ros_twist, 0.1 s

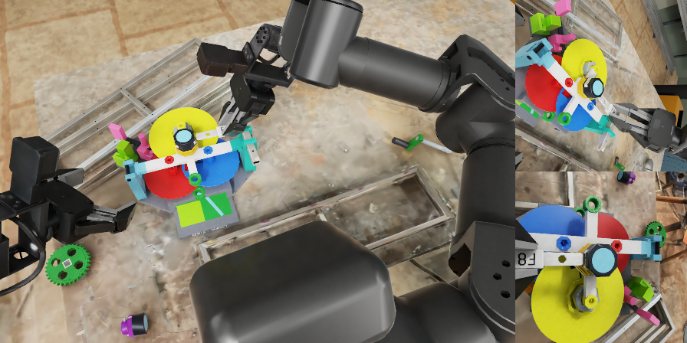R 476 -68 271, 3 51 -86, 100 -5 1, 20. L 376 161 327, 50 -65 -58, -80 -61 0, 106. Camera 12 44 877, 48 -18 -86, -35 -94 0

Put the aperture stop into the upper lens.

right_twist: {linear: {x: 0.004, y: 0.019, z: -0.003}, angular: {x: 0.00, y: 0.00, z: 0.00}}
right_gripper: {position: 0.000}
left_twist: {linear: {x: 0.000, y: 0.000, z: 0.000}, angular: {x: 0.00, y: 0.00, z: 0.00}}
left_gripper: {position: 0.107}
